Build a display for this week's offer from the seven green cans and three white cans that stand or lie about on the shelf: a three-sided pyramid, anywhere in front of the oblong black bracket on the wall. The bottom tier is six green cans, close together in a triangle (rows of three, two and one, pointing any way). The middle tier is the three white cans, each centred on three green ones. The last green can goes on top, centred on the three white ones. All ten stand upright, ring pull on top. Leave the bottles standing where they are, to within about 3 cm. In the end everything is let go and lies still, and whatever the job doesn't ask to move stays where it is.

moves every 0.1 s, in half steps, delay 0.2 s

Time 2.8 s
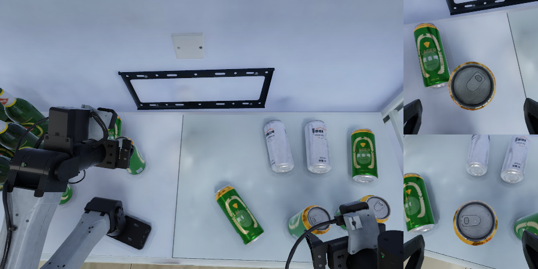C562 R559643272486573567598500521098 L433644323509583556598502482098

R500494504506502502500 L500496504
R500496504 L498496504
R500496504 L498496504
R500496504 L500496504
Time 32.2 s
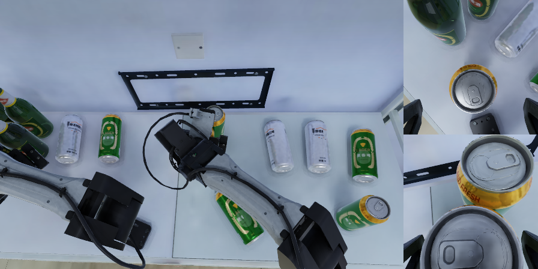C562 R492661339515570570597502478097 L379644304469591527567501574098

R518496499500504494500
R520498497500502494500
R518486491500502494500
R515476485498502494500
R509450470498502494500
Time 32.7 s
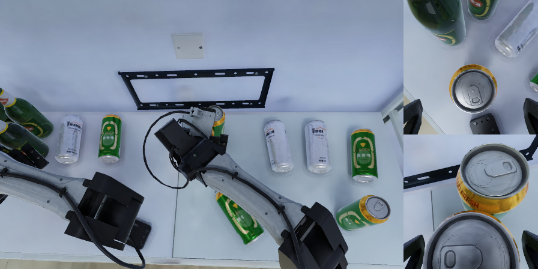C562 R492660339515569571597503477098 L379644304469591527567501574098

R504428456496500494500
R499412440492496492500
R496408424488490491500
R506436418475484485500
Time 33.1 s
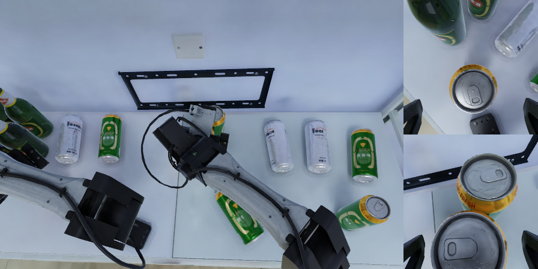C562 R492654337515569571597502477098 L379644304469591527567501574098

R520470415465480480500
R530504418455476476500
R536524418449470472500
R538530420447466475500
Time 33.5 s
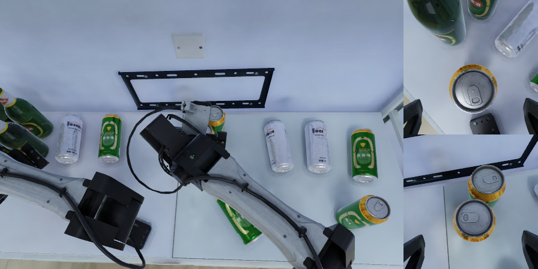C562 R490641328512572568599499484098 L379644304469591527567501574098

R540526422445464477500
R542522424447464481500
R547522428447464483500
R549526428445464485500
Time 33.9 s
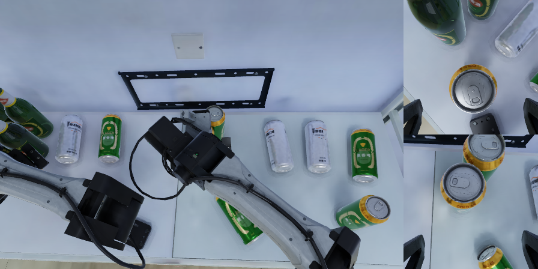C562 R493645319511584553599487500098 L379644304469591527567501574098

R546530426445462487500
R546538424443462487500
R546540422441462489500
R544544422441462491500
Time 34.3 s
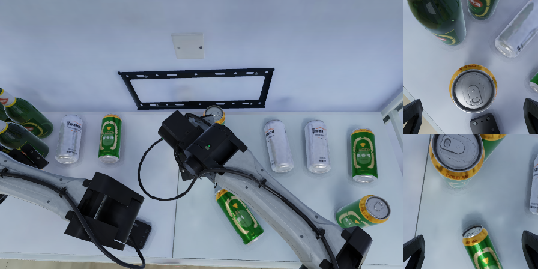C562 R498647313508593536597484518098 L379644304469591527567501574098

R544546420440462493500
R542552420442464497500
R540552422444468499500
R531540434456476498500
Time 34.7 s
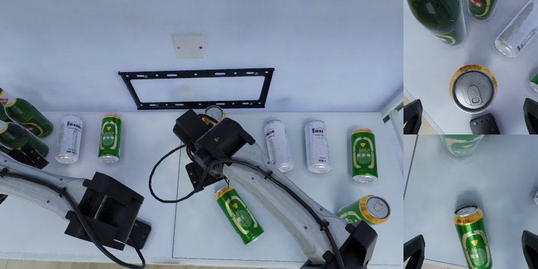C562 R503653307507598516592488537098 L379644304469591527567501574098

R520534449468482500500
R514530459476488501500
R514534463480492499500
R513528469482494501500
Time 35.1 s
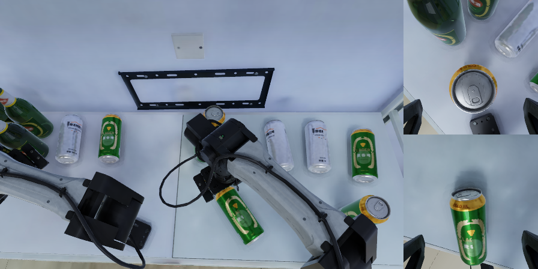C562 R507660302507600501588493547098 L379644304469591527567501574098

R511522475486496501500
R511516475486498501500
R511514477488498501500
R513514475488498501500
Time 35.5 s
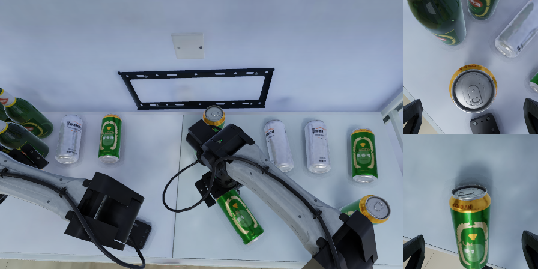C562 R507665300507600498587495550098 L379644304469591527567501574098

R513516475488498501500
R513512475488498499500
R511508477488500499500
R513504477488500499500
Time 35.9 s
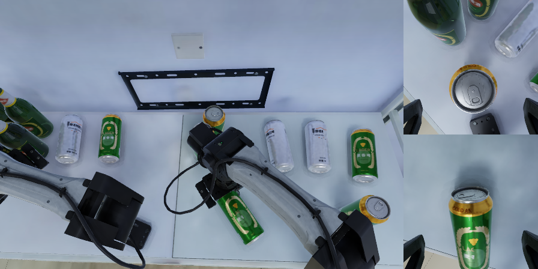C562 R507667300507600498586495550098 L379644304469591527567501574098

R513504475486500499500
R515504473486500499500
R515502473486500499500
R515502473486500497500
